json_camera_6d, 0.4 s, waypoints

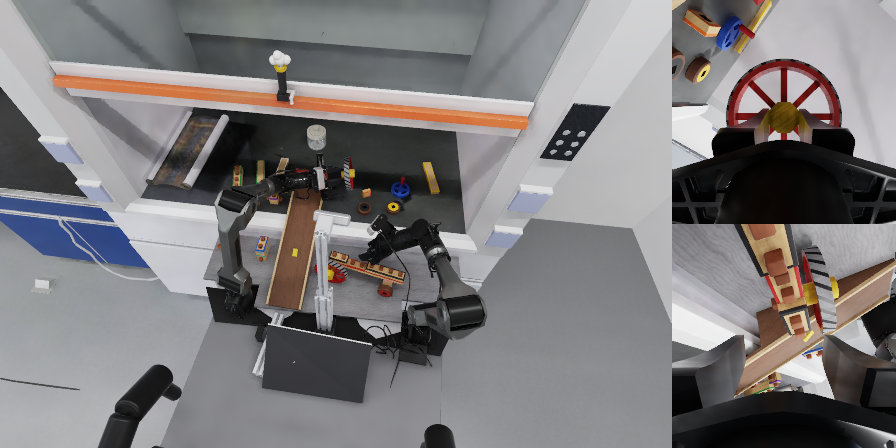R 100 85 1165, -65 28 71, -50 54 -67, 57. L 21 -173 1285, 96 -18 23, -10 -94 -32, 28. Camera 1108, 1 -58 -82
{"right": {"position": [0.100, 0.085, 1.165], "rotation": [0.570, 0.794, 0.212, -0.504, 0.542, -0.673], "gripper": 0.057}, "left": {"position": [0.021, -0.173, 1.285], "rotation": [-0.278, -0.284, 0.918, -0.098, -0.942, -0.321], "gripper": 0.028}}

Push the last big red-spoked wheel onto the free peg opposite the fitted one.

{"right": {"position": [0.103, 0.115, 1.186], "rotation": [0.740, 0.603, 0.298, -0.351, 0.724, -0.594], "gripper": 0.058}, "left": {"position": [0.021, -0.173, 1.286], "rotation": [-0.275, -0.285, 0.918, -0.093, -0.943, -0.321], "gripper": 0.012}}
